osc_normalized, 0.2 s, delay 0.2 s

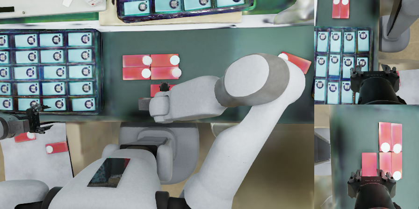R 285 -99 185, 17 8 -98, 99 -2 17, 55. L 186 365 300, 3 -14 -99, -100 -6 -2, 72. Camera 310 -189 1215, -8 12 -99, -1 -99 -12

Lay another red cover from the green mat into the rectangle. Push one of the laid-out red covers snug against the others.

[0.012, 0.004, -0.009, 0.000, 0.000, 0.000, 0.73, -0.096, 0.151, -0.038, 0.011, 0.007, 0.004, -0.42]
